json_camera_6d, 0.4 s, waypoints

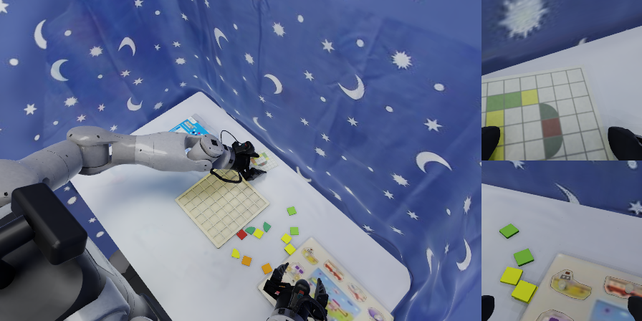R 150 290 807, 35 -33 88, 90 39 -21, 82. L 64 14 1131, 70 15 69, 31 81 -50, 67. Camera 984, 0 -52 -85
{"right": {"position": [0.150, 0.290, 0.807], "rotation": [0.269, -0.860, -0.434, 0.898, 0.387, -0.211], "gripper": 0.082}, "left": {"position": [0.064, 0.014, 1.131], "rotation": [0.637, -0.566, -0.523, 0.313, 0.810, -0.496], "gripper": 0.067}}

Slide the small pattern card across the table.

{"right": {"position": [0.150, 0.290, 0.807], "rotation": [0.269, -0.860, -0.434, 0.898, 0.387, -0.211], "gripper": 0.082}, "left": {"position": [0.064, 0.026, 1.129], "rotation": [0.667, -0.486, -0.565, 0.175, 0.839, -0.516], "gripper": 0.066}}
